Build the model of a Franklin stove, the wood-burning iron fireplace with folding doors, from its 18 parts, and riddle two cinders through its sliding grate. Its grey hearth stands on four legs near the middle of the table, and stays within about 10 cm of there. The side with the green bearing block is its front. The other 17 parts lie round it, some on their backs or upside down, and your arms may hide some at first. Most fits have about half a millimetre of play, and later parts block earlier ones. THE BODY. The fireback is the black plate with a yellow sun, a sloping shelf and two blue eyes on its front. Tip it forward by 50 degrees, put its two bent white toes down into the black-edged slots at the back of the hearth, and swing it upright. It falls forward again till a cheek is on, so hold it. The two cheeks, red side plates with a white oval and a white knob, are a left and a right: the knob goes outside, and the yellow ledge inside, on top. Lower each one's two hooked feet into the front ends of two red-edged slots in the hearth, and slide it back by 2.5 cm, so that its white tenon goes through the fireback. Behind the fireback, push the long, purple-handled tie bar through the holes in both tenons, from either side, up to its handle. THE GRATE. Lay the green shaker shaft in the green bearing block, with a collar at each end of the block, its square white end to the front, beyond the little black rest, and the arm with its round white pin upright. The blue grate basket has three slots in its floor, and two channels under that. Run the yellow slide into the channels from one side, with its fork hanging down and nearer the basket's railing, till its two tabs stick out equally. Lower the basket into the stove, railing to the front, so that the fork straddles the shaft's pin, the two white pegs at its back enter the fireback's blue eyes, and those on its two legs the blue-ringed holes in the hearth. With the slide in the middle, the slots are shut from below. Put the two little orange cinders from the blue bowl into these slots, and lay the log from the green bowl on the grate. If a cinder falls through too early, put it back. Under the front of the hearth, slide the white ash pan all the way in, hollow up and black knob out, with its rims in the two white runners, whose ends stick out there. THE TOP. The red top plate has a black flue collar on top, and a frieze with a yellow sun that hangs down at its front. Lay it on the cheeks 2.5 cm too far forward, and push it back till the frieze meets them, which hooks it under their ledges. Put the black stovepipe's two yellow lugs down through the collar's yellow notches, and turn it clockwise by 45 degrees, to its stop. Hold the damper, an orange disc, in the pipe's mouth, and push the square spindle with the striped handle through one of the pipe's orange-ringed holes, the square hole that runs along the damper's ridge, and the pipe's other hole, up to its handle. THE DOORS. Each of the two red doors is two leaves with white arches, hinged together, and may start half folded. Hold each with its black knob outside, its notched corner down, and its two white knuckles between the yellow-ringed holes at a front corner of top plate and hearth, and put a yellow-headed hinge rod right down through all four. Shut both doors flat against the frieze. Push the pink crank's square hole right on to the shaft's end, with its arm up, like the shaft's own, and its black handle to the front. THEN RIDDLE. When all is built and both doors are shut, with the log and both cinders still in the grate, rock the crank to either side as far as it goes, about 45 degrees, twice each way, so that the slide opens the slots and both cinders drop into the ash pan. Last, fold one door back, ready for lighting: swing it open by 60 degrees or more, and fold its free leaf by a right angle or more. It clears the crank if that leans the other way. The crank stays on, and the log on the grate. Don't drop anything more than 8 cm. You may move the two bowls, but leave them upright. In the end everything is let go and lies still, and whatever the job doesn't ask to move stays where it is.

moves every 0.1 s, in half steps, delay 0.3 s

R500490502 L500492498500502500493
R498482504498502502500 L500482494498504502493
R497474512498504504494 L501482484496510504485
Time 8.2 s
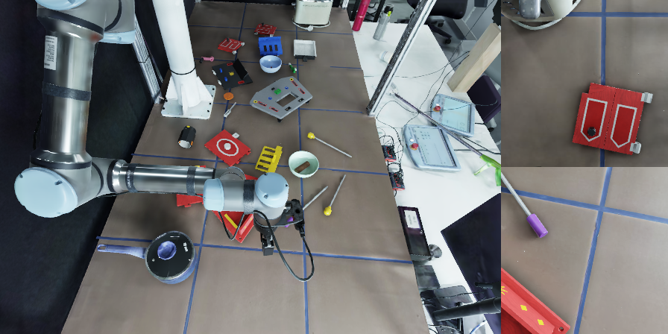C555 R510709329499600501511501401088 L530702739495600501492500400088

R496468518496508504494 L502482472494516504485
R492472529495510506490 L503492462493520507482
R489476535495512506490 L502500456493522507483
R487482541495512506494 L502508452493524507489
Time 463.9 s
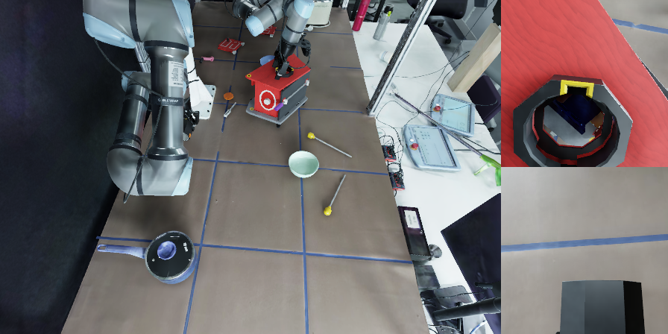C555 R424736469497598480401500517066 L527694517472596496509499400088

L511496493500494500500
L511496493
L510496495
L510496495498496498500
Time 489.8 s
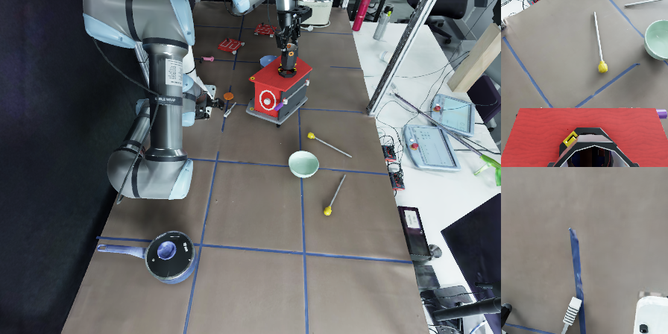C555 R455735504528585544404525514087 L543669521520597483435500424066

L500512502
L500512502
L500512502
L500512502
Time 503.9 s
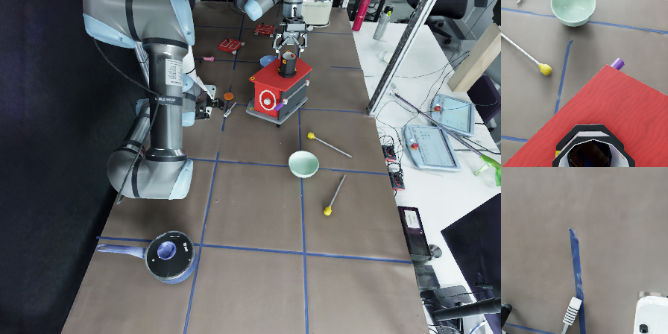C555 R455735504528585544404525514087 L542677522502597475400500493088

L497448512500494502494
L495448514500488504494
L489450517500484506489
L484454519502478506489
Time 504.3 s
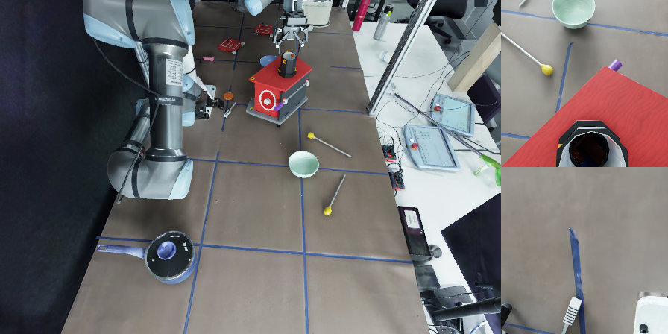C555 R455735504528585544404525514087 L542672523502597475400500493088

L478462522502476506489
L472468524502474506490
L468478527500472506486
L466488529500472506487
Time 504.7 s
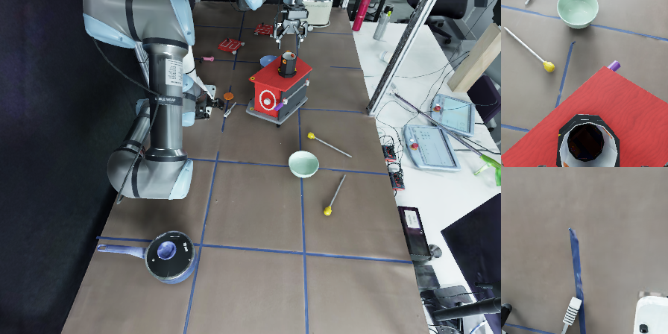C555 R455735504528585544404525514087 L541667525501597476401498487080

L462498531500472506491
L460504529502472506492
L460508527502472506492
L460512525500474506494
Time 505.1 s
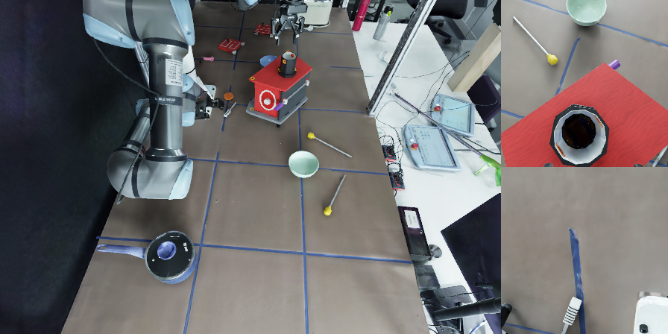C555 R455735504528585544404525514087 L537664528502597476403496476069

L460516525500474506494
L460518523500474506494
L460522523500474506494
L460522521500476504495
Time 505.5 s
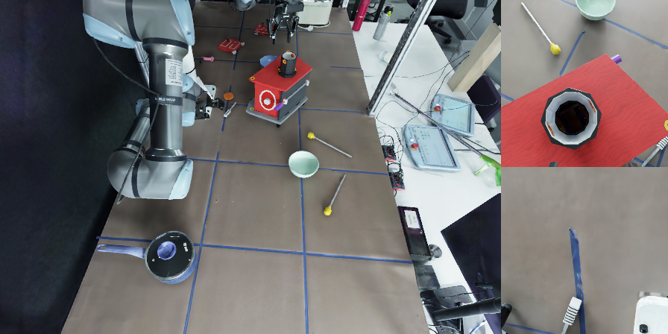C555 R455735504528585544404525514087 L533665532502597477407494465062

L460524521500476504495
L461526519500476504495
L461526519500476504494
L461528519499474506495
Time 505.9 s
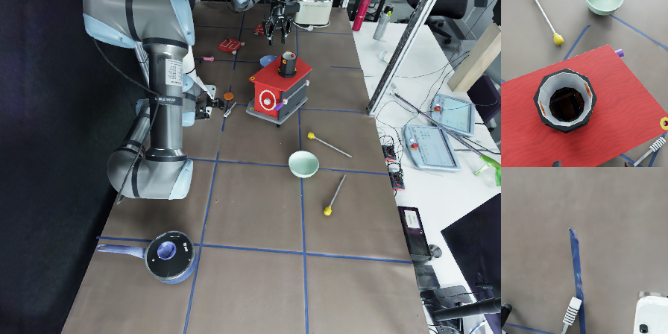C555 R455735504528585544404525514087 L528667534502597477411491455056

L461528517499474506495
L463528517499476506495
L463528515499474506495
L463528515498474504500
